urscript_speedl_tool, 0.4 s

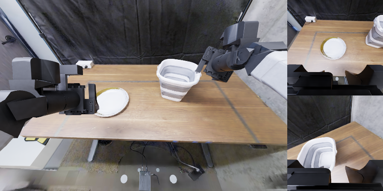R 284 293 398, 21 59 78, 90 20 -39, 74. L -226 330 241, 1 69 72, 100 -1 -1, 74. Camera 544, -1 73 68, 100 2 0

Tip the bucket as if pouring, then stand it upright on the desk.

speedl(in_tool([0.001, -0.001, -0.001, 0.00, 0.00, 0.00]), a=5) # right
rq_move(0) # right
speedl(in_tool([0.000, 0.000, 0.000, 0.00, 0.00, 0.00]), a=5) # left
rq_move(0) # left
